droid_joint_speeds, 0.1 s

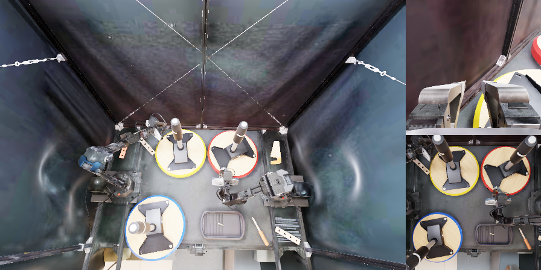R joints 16 20 33 -64 80 146, 109 -138 84, 92 1 -39, 0 100 3, 12. L joints 70 0 48 53 -33 -36, 375 229 138, 61 -68 -41, -75 -66 0, 19. Camera -217 9 1240, 43 -1 -90, 2 -100 2

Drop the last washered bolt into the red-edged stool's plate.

[0.00, 0.05, 0.00, 0.00, -0.01, 0.02, 1.00, 0.00, 0.00, 0.00, 0.00, 0.00, 0.00, 0.69]
